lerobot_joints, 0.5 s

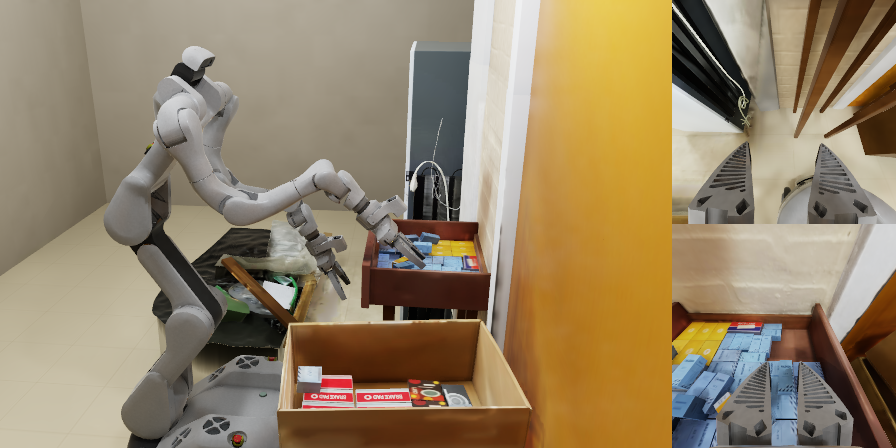R joints -30 8 -9 -98 12 -71 -21, 719 -106 60, 73 2 -68, 3 -100 0, 50. L joints 66 1 -1 -101 0 55 -1, 446 243 -227, 50 1 -87, 0 -100 -1, 119. Base. Camera 701 -1860 811, -13 93 -34, 99 14 0
{"right_j1.pos": -29.9, "right_j2.pos": 7.7, "right_j3.pos": -9.5, "right_j4.pos": -97.9, "right_j5.pos": 12.0, "right_j6.pos": -70.8, "right_j7.pos": -21.3, "right_grip.pos": 42, "left_j1.pos": 66.5, "left_j2.pos": 0.9, "left_j3.pos": -0.8, "left_j4.pos": -101.1, "left_j5.pos": 0.0, "left_j6.pos": 54.8, "left_j7.pos": -0.8, "left_grip.pos": 99, "forward.pos": 0.0, "left.pos": 0.0, "turn_left.pos": 0.0}

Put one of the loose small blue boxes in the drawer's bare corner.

{"right_j1.pos": -27.8, "right_j2.pos": 7.8, "right_j3.pos": -9.1, "right_j4.pos": -93.5, "right_j5.pos": 12.2, "right_j6.pos": -70.8, "right_j7.pos": -21.4, "right_grip.pos": 41, "left_j1.pos": 66.5, "left_j2.pos": 0.9, "left_j3.pos": -0.8, "left_j4.pos": -101.1, "left_j5.pos": 0.0, "left_j6.pos": 54.8, "left_j7.pos": -0.8, "left_grip.pos": 99, "forward.pos": -0.1, "left.pos": -0.2, "turn_left.pos": 0.0}
